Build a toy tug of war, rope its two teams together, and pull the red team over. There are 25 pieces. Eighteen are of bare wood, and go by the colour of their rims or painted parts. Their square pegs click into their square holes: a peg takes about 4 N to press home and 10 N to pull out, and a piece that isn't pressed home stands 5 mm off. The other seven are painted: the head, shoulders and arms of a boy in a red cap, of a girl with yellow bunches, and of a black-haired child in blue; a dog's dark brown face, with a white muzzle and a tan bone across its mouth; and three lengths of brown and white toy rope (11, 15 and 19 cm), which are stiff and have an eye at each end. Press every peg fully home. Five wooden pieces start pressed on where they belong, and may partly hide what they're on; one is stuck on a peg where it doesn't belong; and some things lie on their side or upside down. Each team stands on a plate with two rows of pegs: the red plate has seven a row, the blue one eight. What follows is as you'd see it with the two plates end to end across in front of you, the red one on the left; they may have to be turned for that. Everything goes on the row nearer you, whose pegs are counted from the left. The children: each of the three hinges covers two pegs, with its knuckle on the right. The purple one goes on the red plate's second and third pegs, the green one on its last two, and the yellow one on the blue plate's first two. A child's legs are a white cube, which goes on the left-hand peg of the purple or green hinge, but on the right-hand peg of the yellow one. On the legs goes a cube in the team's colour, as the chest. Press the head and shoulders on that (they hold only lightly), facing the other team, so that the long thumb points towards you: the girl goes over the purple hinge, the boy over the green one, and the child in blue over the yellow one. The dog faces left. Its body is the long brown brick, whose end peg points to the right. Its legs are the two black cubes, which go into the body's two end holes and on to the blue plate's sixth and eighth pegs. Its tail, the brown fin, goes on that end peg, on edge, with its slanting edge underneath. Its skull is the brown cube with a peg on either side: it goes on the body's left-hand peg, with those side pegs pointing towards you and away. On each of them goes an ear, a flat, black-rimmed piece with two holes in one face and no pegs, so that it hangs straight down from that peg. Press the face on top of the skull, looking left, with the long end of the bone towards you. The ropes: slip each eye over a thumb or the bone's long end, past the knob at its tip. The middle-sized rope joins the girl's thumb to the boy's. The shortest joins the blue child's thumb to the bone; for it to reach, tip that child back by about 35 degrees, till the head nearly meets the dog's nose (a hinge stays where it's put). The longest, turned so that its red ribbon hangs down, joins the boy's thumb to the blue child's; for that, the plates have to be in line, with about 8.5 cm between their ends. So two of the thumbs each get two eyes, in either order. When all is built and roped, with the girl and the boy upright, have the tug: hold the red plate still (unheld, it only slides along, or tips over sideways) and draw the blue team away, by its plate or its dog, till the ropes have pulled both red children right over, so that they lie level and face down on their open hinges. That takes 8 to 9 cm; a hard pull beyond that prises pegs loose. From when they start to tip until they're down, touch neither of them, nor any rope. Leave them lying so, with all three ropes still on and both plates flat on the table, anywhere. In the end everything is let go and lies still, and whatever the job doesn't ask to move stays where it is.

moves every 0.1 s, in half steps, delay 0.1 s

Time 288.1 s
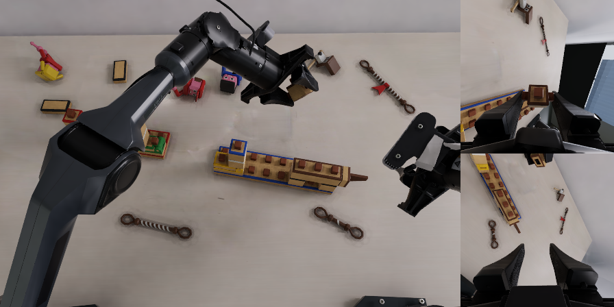C562 R572627317496582557556454569047 L535635353577563498562424483053

L528486452590584496490
L527486450590584496490
L525488451589584495490
L525488451588584493490
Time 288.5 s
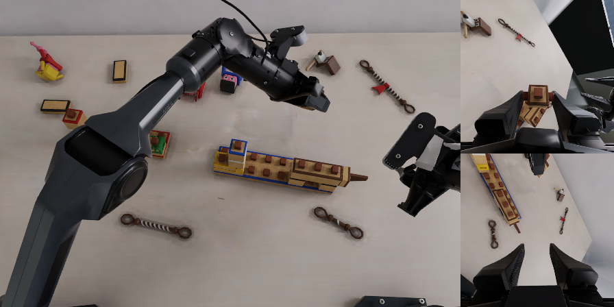C562 R572627317496582557556454569047 L540635346577563494539445426053

L522488452584580492490
L522490452580578492490
L515492457573568492490
L512496460567562492490
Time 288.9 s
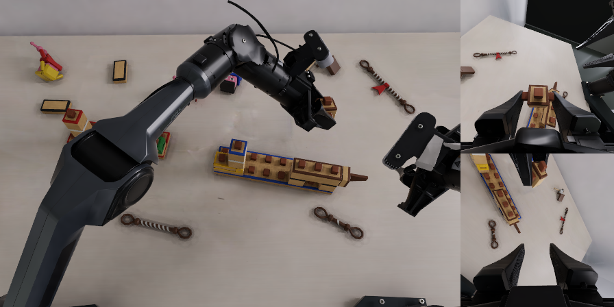C562 R572627317496582557556454569047 L544635340577563490501484401053

L493512454546544493490
L477522451526528495490
L463530449509512497490
L460530450504506499490
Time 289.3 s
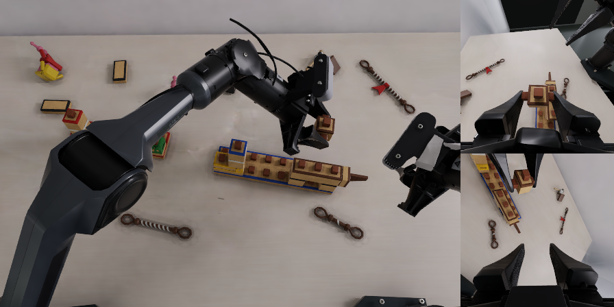C562 R572627317496582557556454569047 L541640332575565485480501402053

L464526457502502499490
L469522464
L480522477499500498490
L488526485497498497490
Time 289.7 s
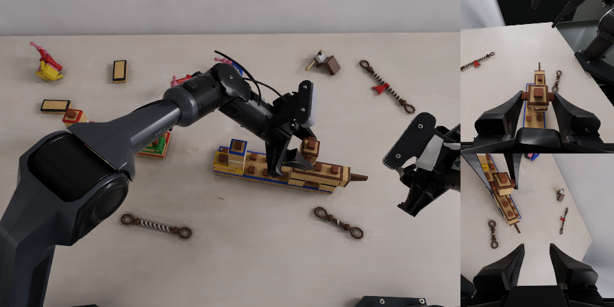C562 R572627317496582557556454569047 L536646325574565484479500402053

L495514493
L497504499
L497498499
hold
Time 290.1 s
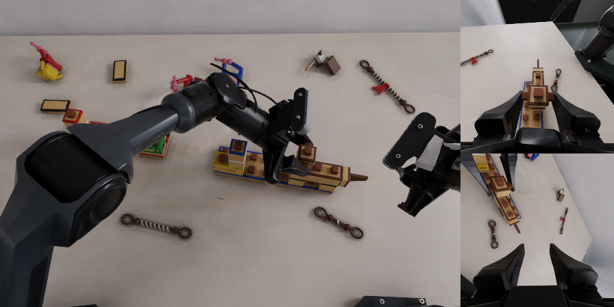C562 R572627317496582557556454569047 L536648325575564485481499402053

hold
L497502497
L497506497499498498490
L497508497
L497508499
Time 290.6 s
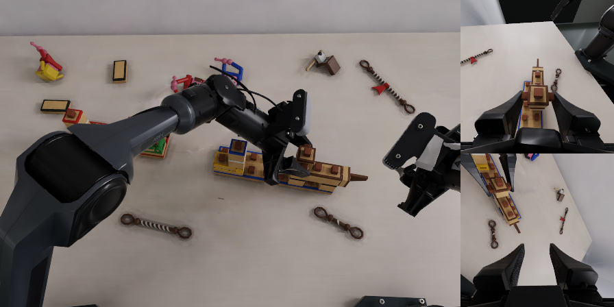C562 R572627317496582557556454569047 L535649325575564485482499402053

L497506499
L497506499
L497508499
L499510498
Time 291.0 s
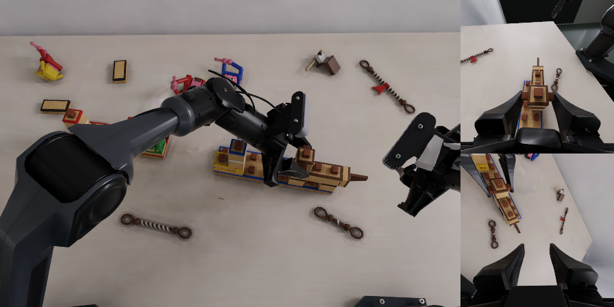C562 R572627317496582557556454569047 L535650325576564486482500402053

L499510498
L497512499
L497512497
L497510497
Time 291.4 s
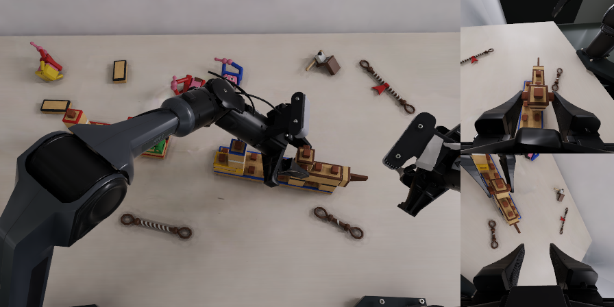C562 R572627317496582557556454569047 L535650325576564486482500402053

L499508498
L499508498
L497508499
L499508498
L499508498
L499508498
L497508499
L499508498
L499508498
L499508498
L497508499
L494508502
L491508505
L495510498
L499510492
L495512498
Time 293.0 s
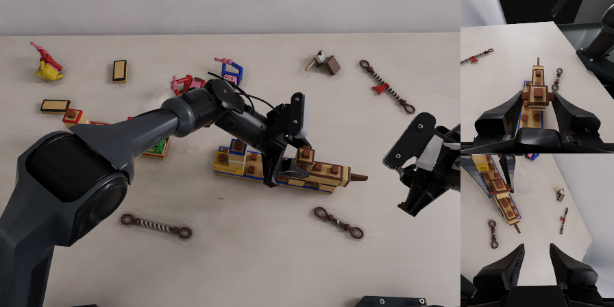C562 R572627317496582557556454569047 L535650325576563486482500402053

L491512505
L494512500
L498514494
L494528496498500507490
L491542499497500510490
L484562497496498512490
L479580495493498515490
L477590493491498518490
L474598492492498520490
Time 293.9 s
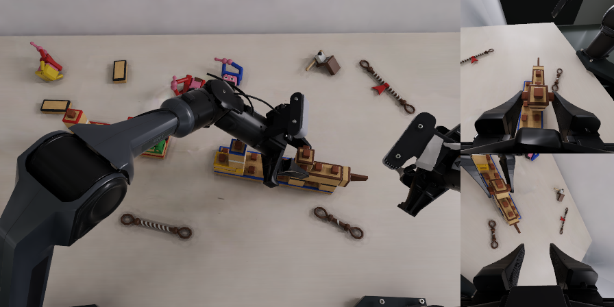C562 R572627317496582557556454569047 L535652325576563486482499402053

L474592492494500519490
L476576491495500516490
L484544495497500510490
L493514498499500504490
L495506498501500502490
L497496499501502502490
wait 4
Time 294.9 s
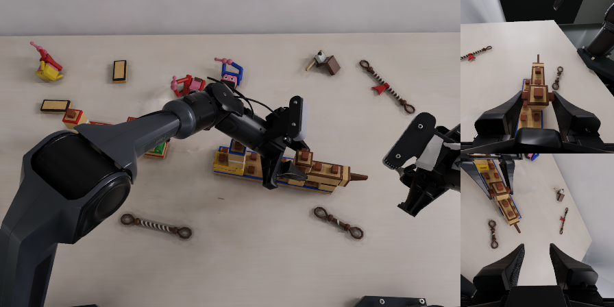C562 R572627317496582557556454569047 L535653325576563485482499402053

hold
hold
hold
hold
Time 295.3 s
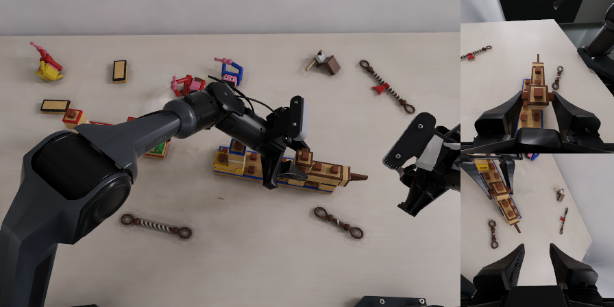C562 R572627317496582557556454569047 L535653325576564485482499402053

L499500498502500499536
L499500498502500499536
L500500500500500500530
L500498500499500498510
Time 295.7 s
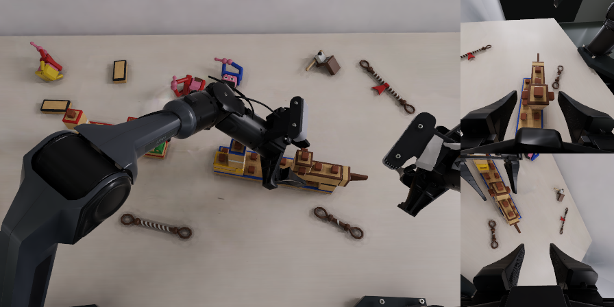C562 R572627317496582557556454569047 L535654325575565486482499402088

L502496499
L502496499
L502496499
L502496499
L502496499
L494478496495500498500
L487462494493500498500
L475430494491498499500
L467408497489498499500
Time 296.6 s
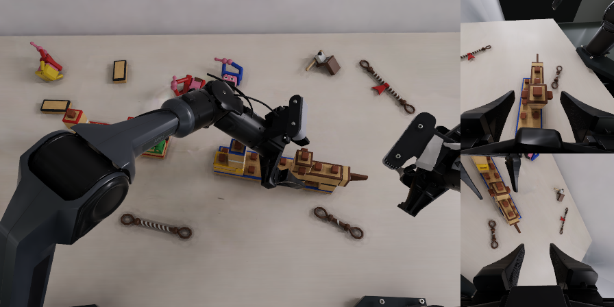C562 R572627317496582557556454569047 L533650324575564485482498402089

L468394500494500500500
L472388505500500500500
L469406515501496502500
L465424523499492503500
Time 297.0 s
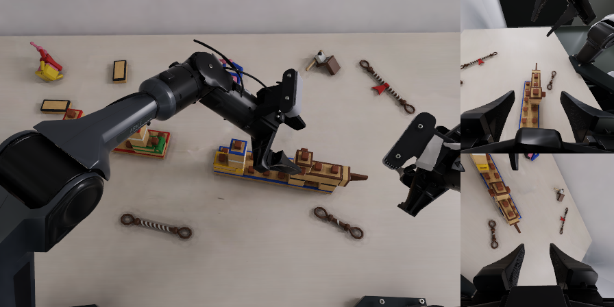C562 R572627317496582557556454569047 L529633326575564484482497402089

L450462545494482508500
L435488563492474513500
L412512581488462519500
L395526593485456524500
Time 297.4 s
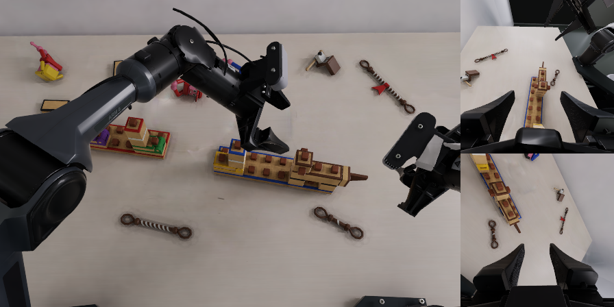C562 R572627317496582557556454569047 L519630335572569492495493400089

L383536596483452525500
L380540592483452525500
L371546587481450524500
L364546583481448524500
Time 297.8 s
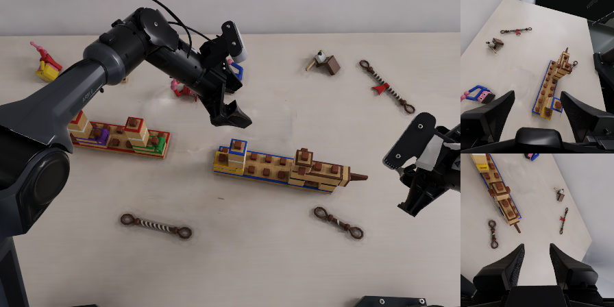C562 R572627317496582557556454569047 L500636350563578504523487404089

L355544577481446524500
L348544574483444523500
L344542564483444523500
L343540559484444520500
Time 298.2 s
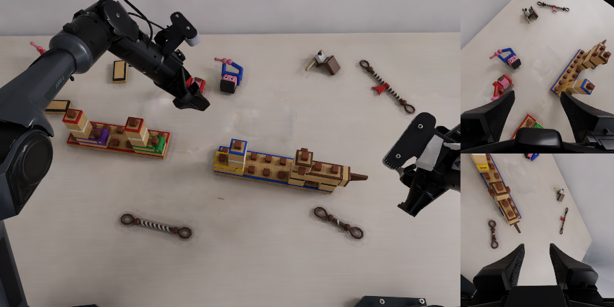C562 R572627317496582557556454569047 L475643363549586513553483417089

L340538551484442520500
L335536544484442520500
L334534534486442520500
L331534527486442520500
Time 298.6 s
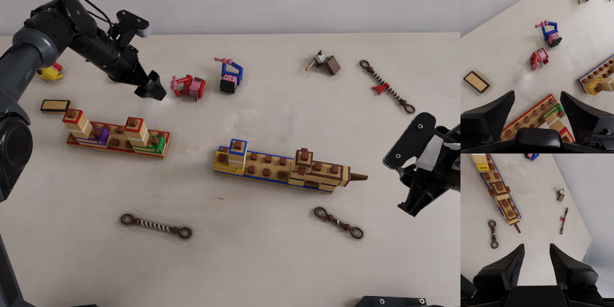C562 R572627317496582557556454569047 L448649370533592519578485440089

L332530516488442519500
L330530510488442519500
L340526502489446518500
L351522498491450518500
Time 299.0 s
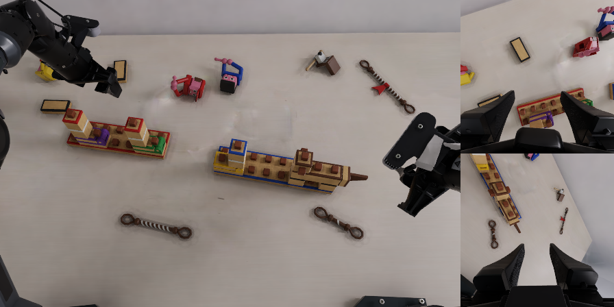C562 R572627317496582557556454569047 L421654372516597520594491468089

L368518493493456515500
L380516491494460513500
L400516492498468511500
L416516495499476511500
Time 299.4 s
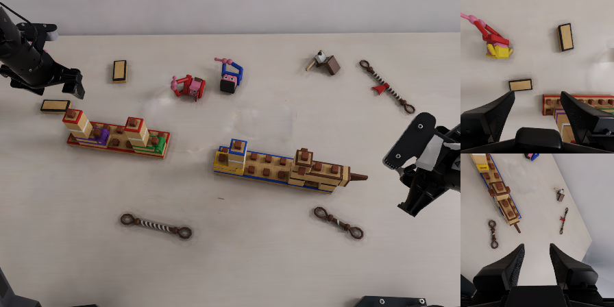C562 R572627317496582557556454569047 L401656370504598518599497490089

L447524499498486507500
L473534503499492504500
L489526506
L496516506
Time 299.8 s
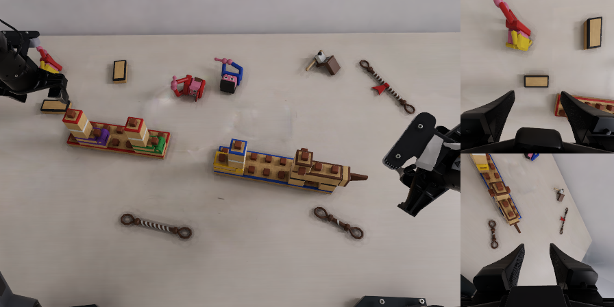C562 R572627317496582557556454569047 L394660369501599517600500496089

L497510503
L497508503
L499508503
L498508501
L498506501
L499506503
L499506503
L499506503
L499506503
L499506503
L499506503
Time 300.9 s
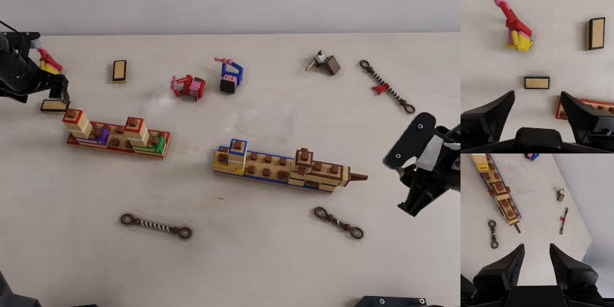C562 R572627317496582557556454569047 L394660370500598518600500496089

L498504501
hold
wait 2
L498516507
L498530513503500501500
